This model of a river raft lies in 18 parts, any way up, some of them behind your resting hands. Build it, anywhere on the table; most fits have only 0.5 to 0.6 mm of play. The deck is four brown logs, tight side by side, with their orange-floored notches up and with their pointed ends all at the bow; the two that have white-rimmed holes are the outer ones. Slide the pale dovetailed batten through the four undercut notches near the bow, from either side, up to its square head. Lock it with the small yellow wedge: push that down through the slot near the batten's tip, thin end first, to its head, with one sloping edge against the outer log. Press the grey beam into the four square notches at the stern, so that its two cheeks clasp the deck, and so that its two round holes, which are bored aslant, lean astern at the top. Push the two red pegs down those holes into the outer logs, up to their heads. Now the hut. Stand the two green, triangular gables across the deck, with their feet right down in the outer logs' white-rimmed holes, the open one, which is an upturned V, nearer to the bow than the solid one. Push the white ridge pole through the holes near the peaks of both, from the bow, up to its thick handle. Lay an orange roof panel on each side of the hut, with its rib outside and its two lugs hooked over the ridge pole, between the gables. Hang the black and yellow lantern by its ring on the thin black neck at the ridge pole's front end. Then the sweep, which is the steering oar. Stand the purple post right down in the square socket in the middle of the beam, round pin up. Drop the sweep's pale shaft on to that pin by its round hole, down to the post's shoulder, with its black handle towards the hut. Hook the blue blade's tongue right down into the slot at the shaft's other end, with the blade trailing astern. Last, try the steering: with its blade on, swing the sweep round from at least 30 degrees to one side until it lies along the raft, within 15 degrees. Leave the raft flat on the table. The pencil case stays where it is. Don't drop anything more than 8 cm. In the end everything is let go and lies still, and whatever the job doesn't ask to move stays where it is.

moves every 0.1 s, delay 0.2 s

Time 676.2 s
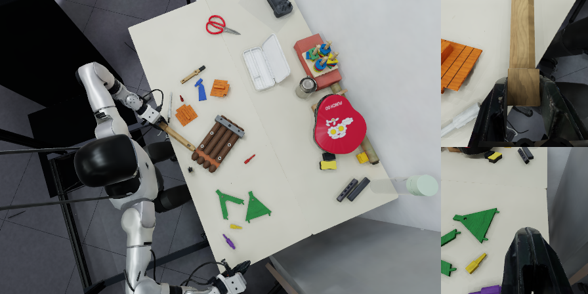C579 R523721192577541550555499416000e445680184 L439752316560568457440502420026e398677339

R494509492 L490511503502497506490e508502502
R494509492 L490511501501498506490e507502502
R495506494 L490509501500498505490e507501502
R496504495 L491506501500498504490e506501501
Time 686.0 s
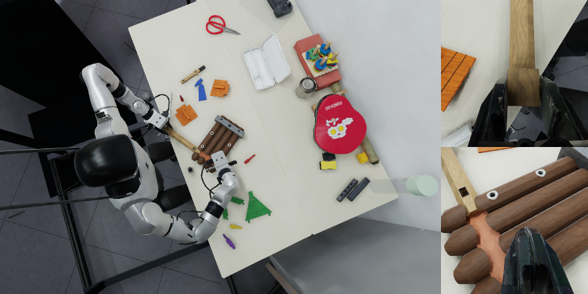C579 R491753292465557575590498543000e479714218 L443756312557571459442500419026e400680340

R499512498 L511500492
R498512497497501501500 L512500492
R498511496497502501500 L508500494
R498511495496502501500 L507499495
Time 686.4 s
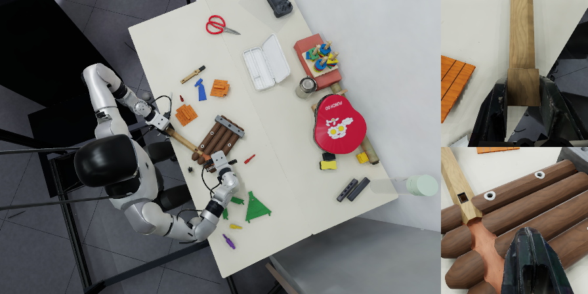C579 R491753294465555576589496545000e479715219 L446756310557571459442500419026e400681340

R498511496497502501500 L507499495
R498511495496502501500 L508500495
R498511496496501502500 L508500495
R498511495496501502500 L508500495
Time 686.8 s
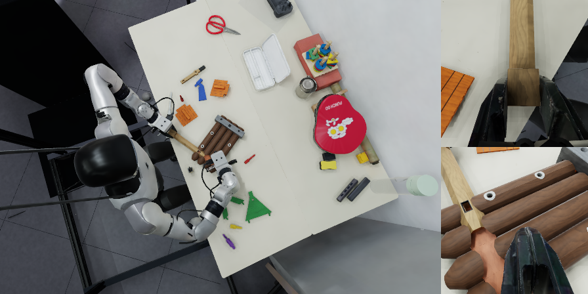C579 R491753294465554576589495544000e479715219 L449756308557571459442500419026e401682341

R498511495496501502500 L507500495
R498511495496502501500 L506500496
R498511495496502501500 L504499498
R498510496497502501500 L502499499
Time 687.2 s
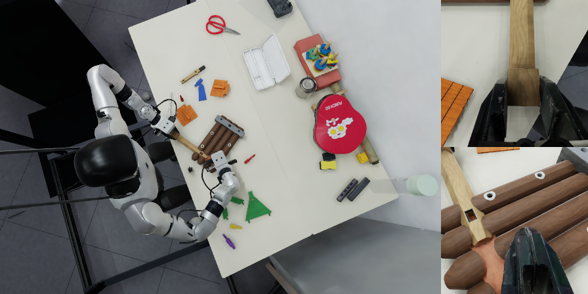C579 R491753294465554576589495545000e479715219 L451756307557571459442500419026e402683341

R498510496497501502500
R498510496497501502500
R498510495496501502500
R498510496496501502500
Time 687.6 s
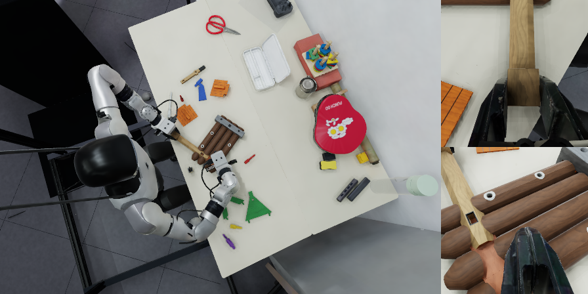C579 R491753294465554576589494545000e479715219 L451756307557571459442499418026e402683341

R498510496496501502500
R498510495496502502500
R498510496497502502500
R498510495496502502500
